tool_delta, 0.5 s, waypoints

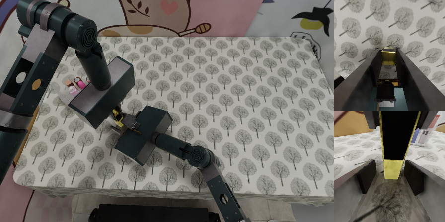R -159 508 229, -77 42 48, 53 -1 85, 45. L -161 447 234, -14 99 8, 53 0 85, 20. Camera 527, -2 88 47, 100 2 0

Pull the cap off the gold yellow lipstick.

R500501500500500500455 L498497500500500499480
